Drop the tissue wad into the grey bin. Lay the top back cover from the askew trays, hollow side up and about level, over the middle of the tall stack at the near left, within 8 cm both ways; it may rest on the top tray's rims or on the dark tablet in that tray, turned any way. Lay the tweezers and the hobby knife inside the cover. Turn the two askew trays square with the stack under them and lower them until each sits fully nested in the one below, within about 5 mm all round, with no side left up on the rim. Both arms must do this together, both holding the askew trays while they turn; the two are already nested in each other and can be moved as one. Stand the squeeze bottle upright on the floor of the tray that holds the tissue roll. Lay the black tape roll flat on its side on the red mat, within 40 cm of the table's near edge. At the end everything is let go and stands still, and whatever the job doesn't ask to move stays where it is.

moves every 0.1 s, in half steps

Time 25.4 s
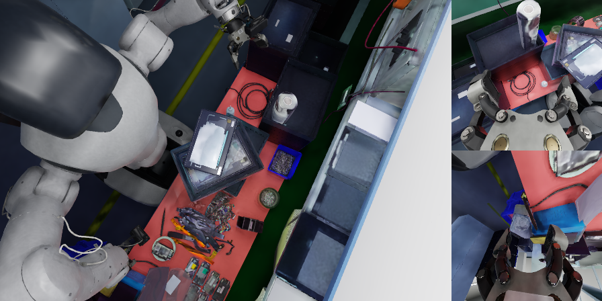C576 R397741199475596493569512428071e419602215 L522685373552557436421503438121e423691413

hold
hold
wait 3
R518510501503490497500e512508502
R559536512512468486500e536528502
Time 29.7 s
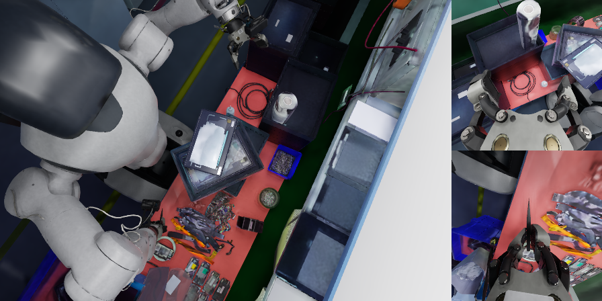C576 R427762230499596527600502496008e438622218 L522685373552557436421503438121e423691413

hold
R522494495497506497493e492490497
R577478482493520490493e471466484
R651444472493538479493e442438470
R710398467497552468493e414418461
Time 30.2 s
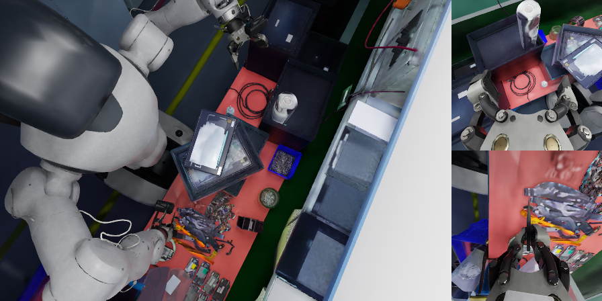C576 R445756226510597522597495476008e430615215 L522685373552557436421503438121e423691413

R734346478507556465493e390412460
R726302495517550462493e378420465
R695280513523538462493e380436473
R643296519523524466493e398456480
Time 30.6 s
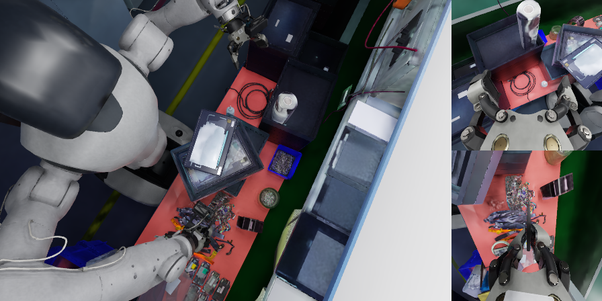C576 R483719226537589525582481446008e410601209 L522685373552557436421503438121e423691413

R585358516516512476493e432476488
R535434507508504488493e469492494
R507482501
hold
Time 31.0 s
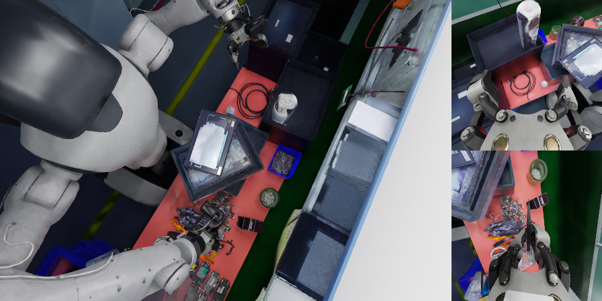C576 R491707228545585528578478442008e404598208 L522685373552557436421503438121e423691413

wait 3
R508500508e506500504
R523500529496500502493e525498513
R541500565493500505493e550500526
R549504610494500507493e572502541
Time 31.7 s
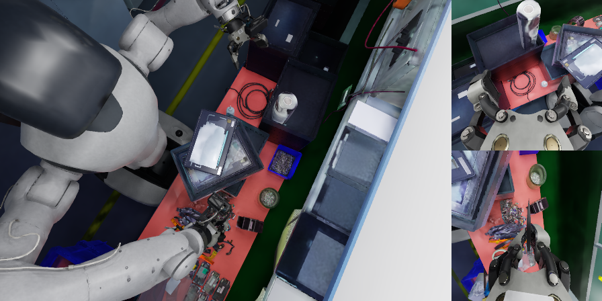C576 R496706236544586525577478441008e409599212 L522685373552557436421503438121e423691413

R543514651498498510493e586508555
R521524687501496517493e595516564
R490532711504494524493e595524570
R456534723508492529493e588530573
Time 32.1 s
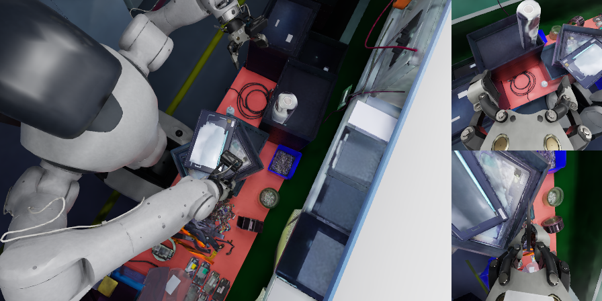C576 R499710271532591526579489440008e426602223 L522685373552557436421503438121e423691413

R427532716507492532493e576534572
R411524690507492532493e562534565
R414514650507492527493e546528552
R441508590503494518493e527518532
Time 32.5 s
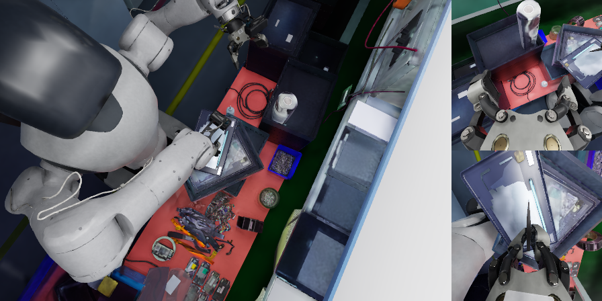C576 R483714304513594532582508443008e437607234 L522685373552557436421503438121e423691413

R473504538501496508493e513510514
R493502509
hold
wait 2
R499514503
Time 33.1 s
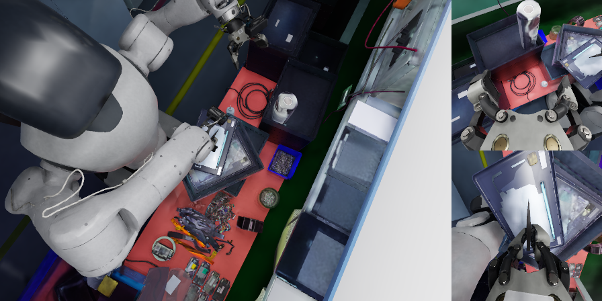C576 R481714307511594532582510444008e438608236 L522685373552557436421503438121e423691413

R499526503501500502493
R499532498502498504493
R499522498
R500522500
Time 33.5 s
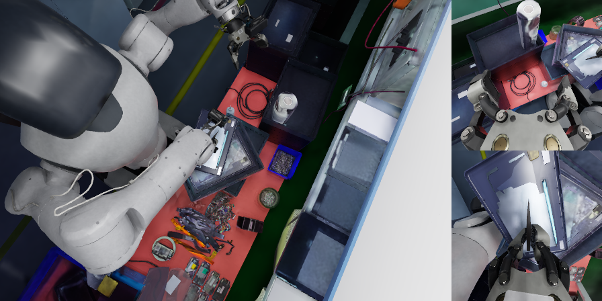C576 R481719307509594533583512445008e440611236 L522685373552557436421503438121e423691413

R500526500
R499530498
R499524498
R500512500500500500514e506516493
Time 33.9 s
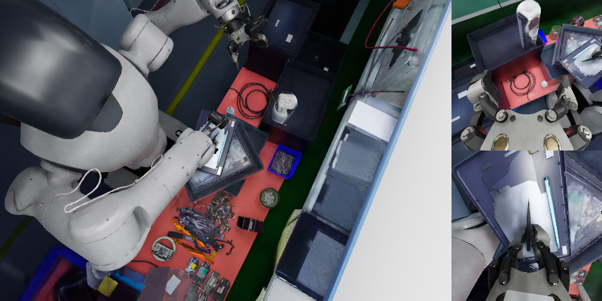C576 R481724307509594533583512445008e442613237 L522685373552557436421503438121e423691413

R500504500500500500513e503510492
R501500502500502500510
hold
hold
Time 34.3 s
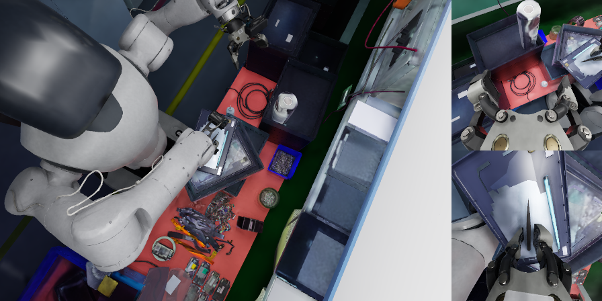C576 R481724307509594533582512445019e442614236 L522685373552557436421503438121e423691413

hold
hold
R500488500
R500476500
R502468499
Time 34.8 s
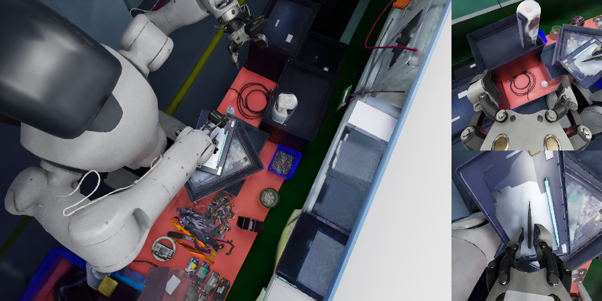C576 R481721307509594533582512444019e442613236 L522685373552557436421503438121e423691413

R502474499
R502474499
R500472500
R502480499
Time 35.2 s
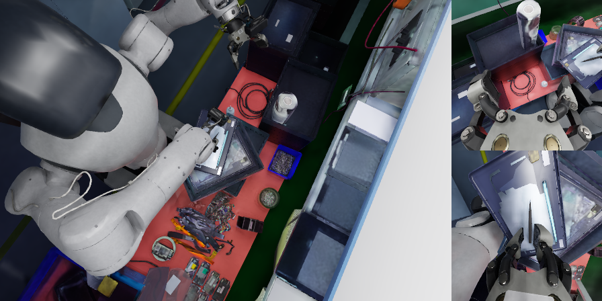C576 R481717307509594533582512444019e440611235 L522685373552557436421503438121e423691413

R502478499502500499507
R499474498502500499507
R502480499
R501492497
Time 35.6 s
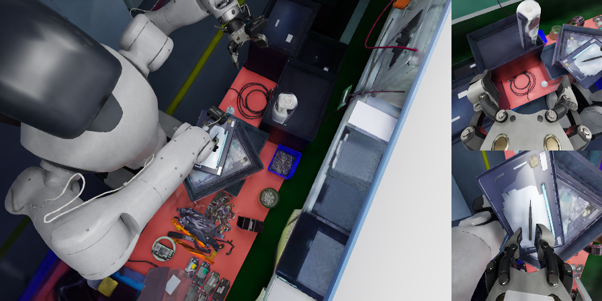C576 R481713307509594533582512445025e438609234 L522685373552557436421503438121e423691413

hold
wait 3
R507500475498506501500e493496490
R518506414495524498500e475490461
R527512343491546493500e449484426
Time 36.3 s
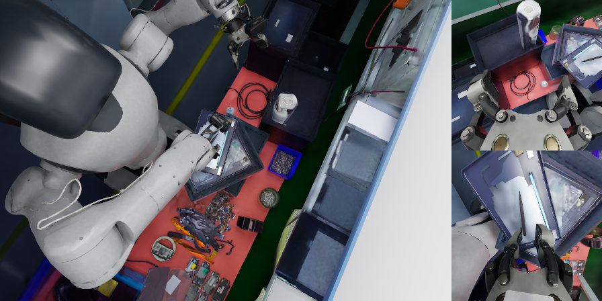C576 R483714296514594530576509436025e435608229 L522685373552557436421503438121e423691413

R514516298490560491500e426484403
R492516297491560493500e415488402
R472514333495552498500e419496417
R473508396499534498500e442500446
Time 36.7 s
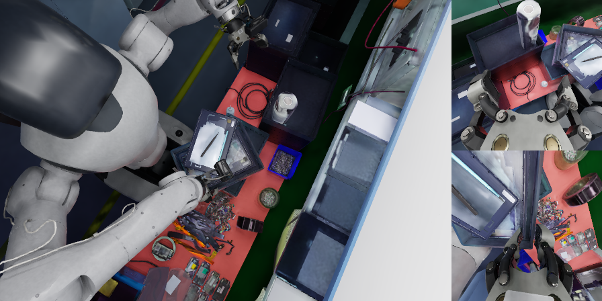C576 R481717261526595517548502412025e421606213 L522685373552557436421503438121e423691413

R486502458501514497500e472500475
R498500490
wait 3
L501502502e500500500
L503506503501496502500e498498501
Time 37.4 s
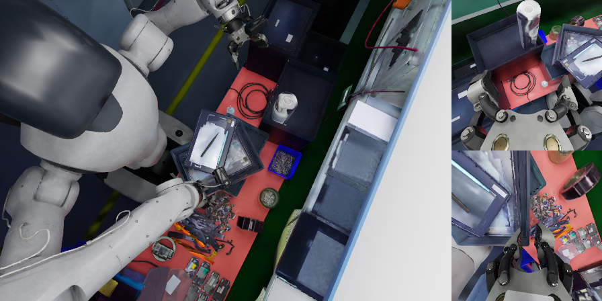C576 R480717258528595516544502410025e418606210 L522685373552557437422503438121e422691413

L509510507499492503500e494496502
L514518507499490503500e492494501
L516526513498486505500e490494502
L520532517499482507500e488492503
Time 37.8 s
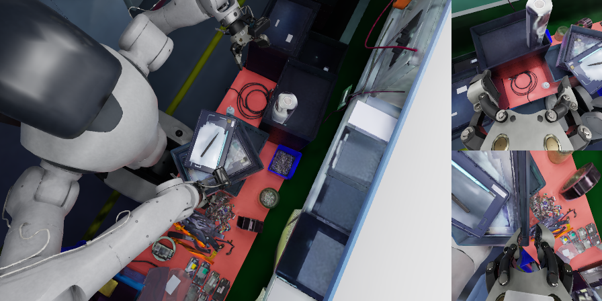C576 R480717258528595516544502410025e418606210 L526688375556558441427501431121e421690414

L525536524501478506500e484490504
L528540529502476506500e482488503
L528546536505474502500e479486502
L530550544506472499500e477484503
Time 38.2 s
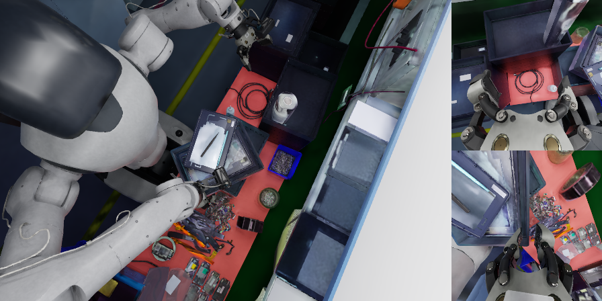C576 R480717258528595516544502410025e418606210 L533696382566560454441502419121e417688414

L527552549508472499500e476482504
L526552556514472496500e476482504
L525550563517472493500e476480504
L520546568519472490500e473478503
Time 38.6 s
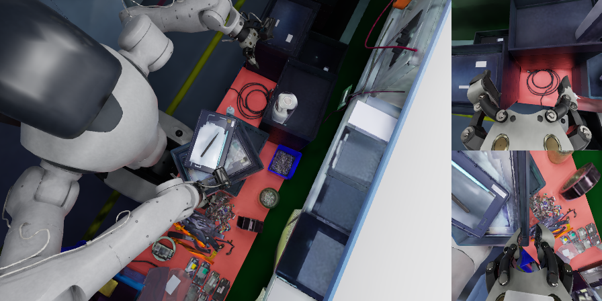C576 R480717258528595516544502410025e418606210 L540705395577559475460514409121e413684415

L515542570525474487500e471476504
L510534565530480483500e471474504
L504524561533486480500e471472504
L499516553536490478500e470472502
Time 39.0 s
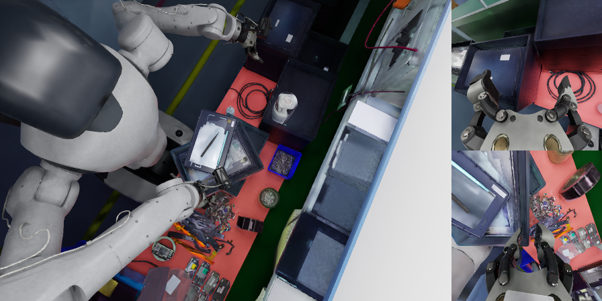C576 R480717258528595516544502410025e418606210 L543709409587549499477539411121e407679416

L494506542539494475500e472470501
L489498524541502474500e472470501
L482494508544510475500e472468501
L475490487544518475500e474466500
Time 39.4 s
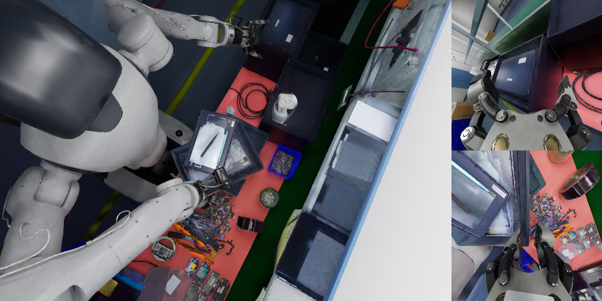C576 R480717258528595516544502410025e418606210 L542706413596527508487568428121e402673416

L468490466544524475500e474466500
L462494447542530476500e476466499
L452498427541536478500e478466499
L442504414539540479500e478466499
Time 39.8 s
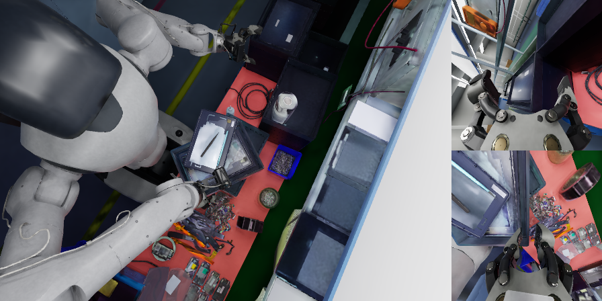C576 R480717258528595516544502410025e418606210 L534703401599507491489589456121e397666416

L430512402538544482500e480466498
L420522395535548485500e481466497
L409526393532550489500e483468496
L399532395528550490500e483468496
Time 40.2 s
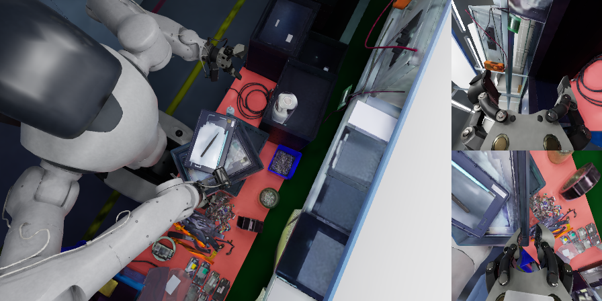C576 R480717258528595516544502410025e418606210 L517706378590502457491598484121e394660415

L391536398525550492500e485470496
L386538407522548495500e488472497
L385536419518546497500e488472497
L388536430516544497500e490476496
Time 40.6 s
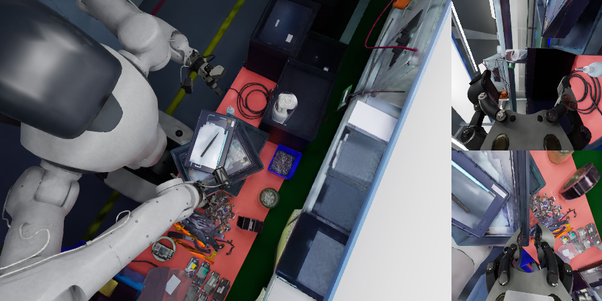C576 R480717258528595516544502410025e418606210 L494713359570506429494600502121e392655414

L394534441514540498500e492478497
L403528452513534499500e492480497
L414522463509528501500e492482497
L432518473507522501500e495486498
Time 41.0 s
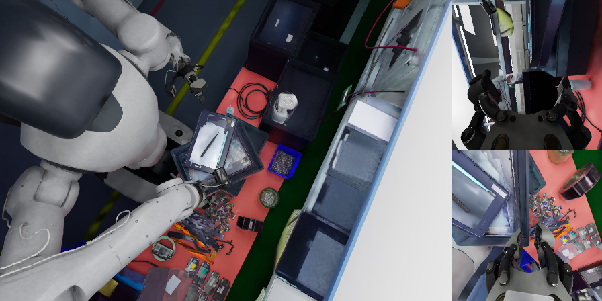C576 R480717258528595516544502410025e418606210 L475718350552512415497599511121e390651414

L451514482504516500500e497490499
L469506489503510501500e497496499
L488504497e499498498
hold
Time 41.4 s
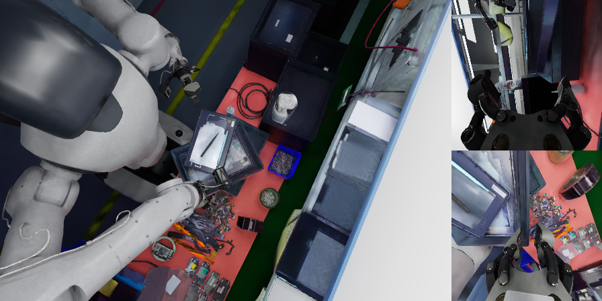C576 R480717258528595516544502410025e418606210 L470720348546513412497599513121e390650414

hold
hold
hold
L504502490500500500460
L510502478500500500460
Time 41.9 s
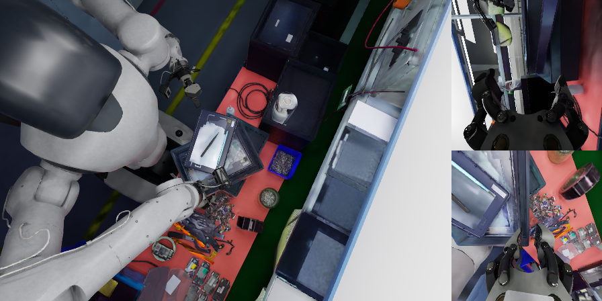C576 R480717258528595516544502410025e418606210 L470720347546514412496599514100e389651413

L514500472497500499460e478538468
L514500472497500499460e474544463
L517498478499498498467
L516498476499500498475
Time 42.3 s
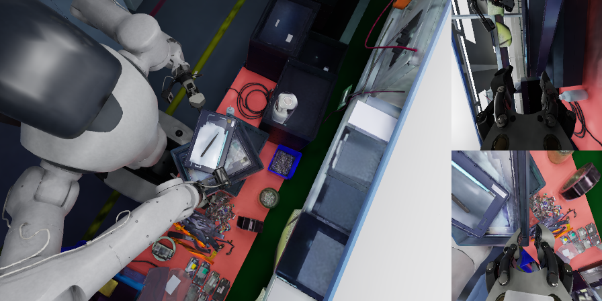C576 R480717258528595516544502410025e418606210 L472721342546514412496599514049e386657408

L515502474499500498488
L514502472499500498495e490532476
L513500470e488532472
L515498474
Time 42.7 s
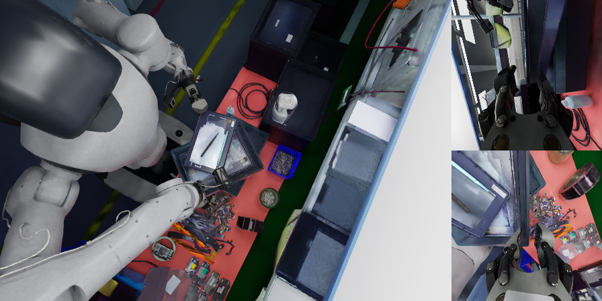C576 R480717258528595516544502410025e418606210 L475722337546514412497599514041e385662405

L509498485497498499460
L505498496500500500460
L502498499500500500472
L502498499500500500492
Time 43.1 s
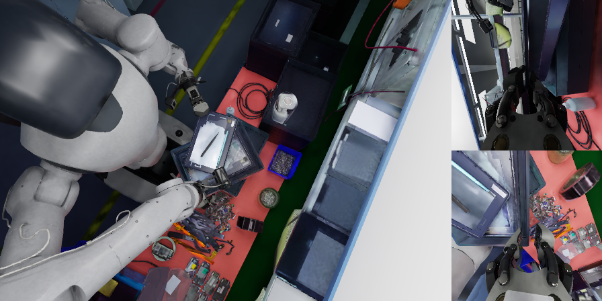C576 R480717258528595516544502410025e418606210 L476721336546514412497599514007e385664405

L500498500500500500494
L500498500499500498494
L500500500499500498494
L501488502497500499494
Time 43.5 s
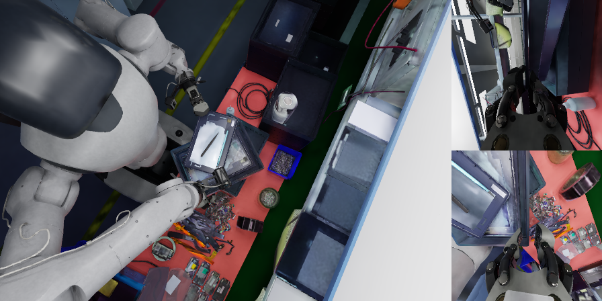C576 R480717258528595516544502410025e418606210 L476721336546513412497599513007e385663405

L500476504493500499494
L499470507492500497494
L499470507494500496494e490492491
L500480504e490500487
